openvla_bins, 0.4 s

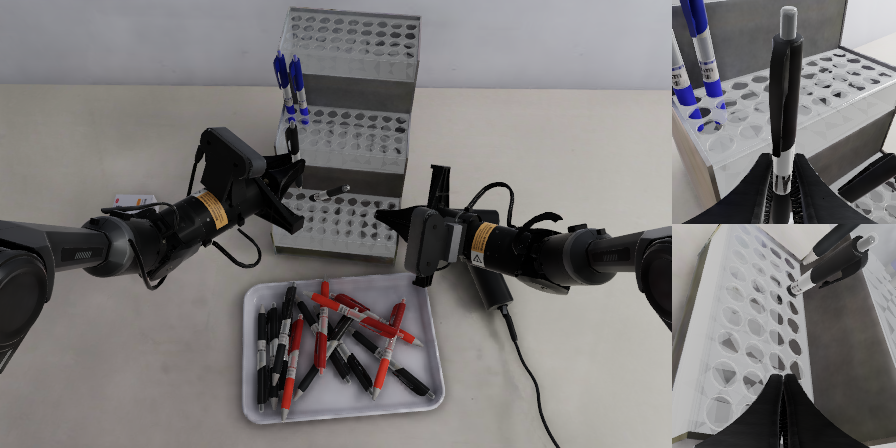R 72 -11 761, -77 -21 60, 13 -98 -18, 0. L -58 -78 719, 66 -47 58, 73 59 -35, 10. Camera 718, -2 -52 -85

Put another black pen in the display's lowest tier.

128 128 128 129 128 128 0 128 128 129 128 128 128 0
